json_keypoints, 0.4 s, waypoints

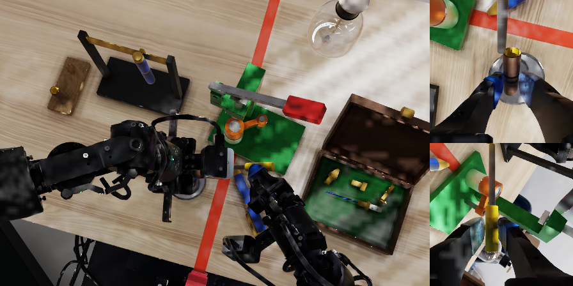R 259 -52 125, 64 55 -54, 20 56 81, 13. L 239 46 69, 9 -32 -94, -97 -22 -1, 16. Camera 135 -21 818, 21 6 -98, 27 -96 0
{"right": {"points": [182.5, -117.9, 189.6, 256.2, -61.0, 112.1, 262.6, -42.9, 138.4]}, "left": {"points": [228.5, 84.7, 182.3, 221.6, 42.4, 68.8, 256.3, 50.2, 69.3]}}

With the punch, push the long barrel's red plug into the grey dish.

{"right": {"points": [181.0, -118.0, 188.4, 254.8, -56.4, 116.0, 258.8, -45.3, 132.1]}, "left": {"points": [226.4, 78.1, 185.3, 226.6, 34.3, 73.1, 246.1, 38.5, 73.3]}}
